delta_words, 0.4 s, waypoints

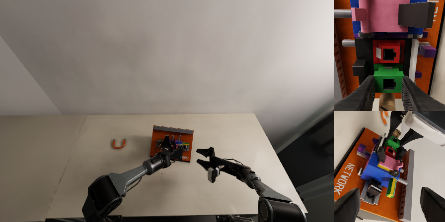R 190 746 348, -79 34 51, -14 -91 38, 70. L 14 780 413, 6 76 65, -10 65 -75, 31. Camera 926, 2 74 67, 100 -2 0

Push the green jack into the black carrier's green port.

R open 1 L right 1 down 9 away 9 tipaway 0 close 31
